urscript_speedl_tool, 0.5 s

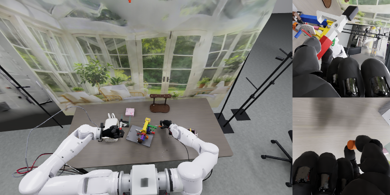R 135 1209 642, -72 69 -4, -7 -13 -99, 12, tips -12 -139 203, -1 -149 192, -10 -118 108, 4 -116 106, 15 -113 97. L -202 904 442, 30 77 56, 95 -25 -16, 13, tips -8 146 195, -1 153 180, -8 128 111, 4 125 96, 20 119 86. Camera 1268, -1 76 65, 100 1 0

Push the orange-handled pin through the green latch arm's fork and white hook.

speedl(in_tool([-0.017, 0.061, -0.112, -0.31, -0.09, 0.37]), a=5) # right
rq_move(255) # right
set_thumb([0.000, 0.000, 0.000]) # right
set_index([0.000, 0.000, 0.000]) # right
set_middle([0.000, 0.000, 0.000]) # right
set_ring([0.000, 0.000, 0.000]) # right
set_little([0.000, 0.000, 0.000]) # right
speedl(in_tool([0.006, 0.033, -0.060, 0.49, -0.15, -0.02]), a=5) # left
rq_move(255) # left
set_thumb([0.000, 0.000, 0.000]) # left
set_index([0.000, 0.000, 0.000]) # left
set_middle([0.000, 0.000, 0.000]) # left
set_ring([0.000, 0.000, 0.000]) # left
set_little([0.000, 0.000, 0.000]) # left
